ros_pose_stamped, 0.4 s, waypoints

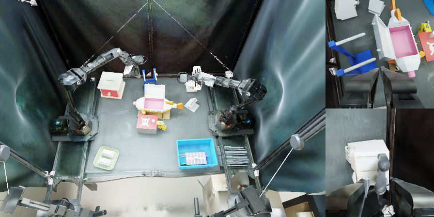R 272 -291 159, 59 1 -81, 81 0 59, 30. L 248 85 230, -17 -54 -82, -96 28 2, 0. Camera -690 -14 1340, 53 -3 -85, -4 -100 1
right_pose: {position: {x: 0.2719, y: -0.2915, z: 0.1587}, orientation: {x: 0.671, y: 0.673, z: 0.224, w: 0.215}}
right_gripper: {position: 0.0297}
left_pose: {position: {x: 0.2481, y: 0.0851, z: 0.2300}, orientation: {x: 0.573, y: -0.764, z: 0.171, w: 0.242}}
left_gripper: {position: 0.0000}

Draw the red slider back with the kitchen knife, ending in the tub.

right_pose: {position: {x: 0.2814, y: -0.2942, z: 0.1408}, orientation: {x: 0.675, y: 0.671, z: 0.217, w: 0.216}}
right_gripper: {position: 0.0299}
left_pose: {position: {x: 0.2498, y: 0.0828, z: 0.2326}, orientation: {x: 0.571, y: -0.764, z: 0.175, w: 0.244}}
